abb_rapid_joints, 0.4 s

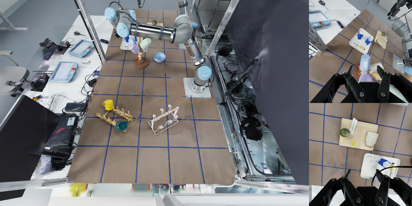R joints 60 -68 66 -88 -90 140, 633 -583 305, -1 1 -100, -17 99 1, 83. L joints -93 -126 -47 -101 54 59, 712 50 344, -9 -59 -80, -84 -39 38, 80. Camera 447 1137 1015, -2 -49 -87, -100 -1 3
T_ROB_R: MoveAbsJ [60.1,-67.6,65.6,-87.8,-89.8,140.1], vmax, fine, tool0;
T_ROB_R: g_MoveTo 83.2;
T_ROB_L: MoveAbsJ [-92.6,-126.0,-47.1,-101.2,53.5,58.9], vmax, fine, tool0;
T_ROB_L: g_MoveTo 80.5;

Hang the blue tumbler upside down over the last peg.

T_ROB_R: g_MoveTo 83.7;
T_ROB_L: MoveAbsJ [-89.5,-122.7,-50.0,-101.2,53.5,59.3], vmax, fine, tool0;
T_ROB_L: g_MoveTo 80.4;
